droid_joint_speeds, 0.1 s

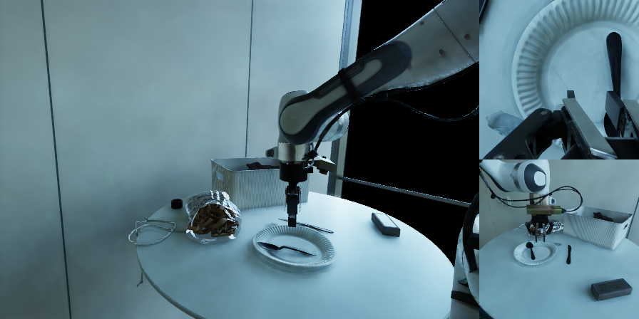R joints 11 -21 -18 -143 -9 120 -38, 404 -61 74, -6 0 -100, -59 81 4, 36. Camera 23 467 343, 75 -64 -16, -65 -76 4

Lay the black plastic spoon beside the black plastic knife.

[0.05, -0.13, 0.07, -0.12, 0.02, 0.02, 0.02, 0.59]
